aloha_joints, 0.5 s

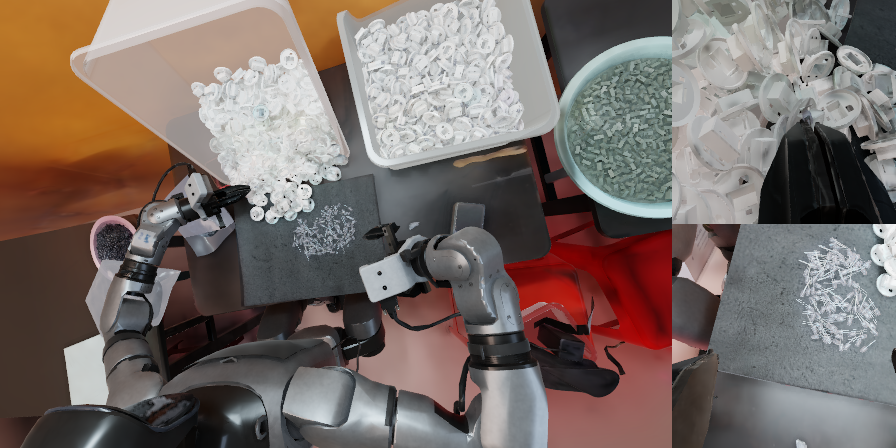R joints 40 -81 -37 -15 39 -21 81, 143 -213 167, 3 68 -73, 98 14 16, 79. L joints -53 49 -52 25 -46 10 -48, 336 43 64, 20 -86 -47, -95 -30 13, 1. Camera 181 -269 696, 7 20 -98, -20 -96 -21
[-0.931, 0.847, -0.907, 0.430, -0.805, 0.173, -0.841, 0.02, 0.690, -1.408, -0.645, -0.254, 0.686, -0.365, 1.406, 0.99]

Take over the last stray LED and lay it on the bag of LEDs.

[-0.706, 1.228, -0.552, 0.385, -0.693, 0.278, -0.955, 0.00, 0.690, -1.408, -0.645, -0.254, 0.686, -0.365, 1.406, 1.00]
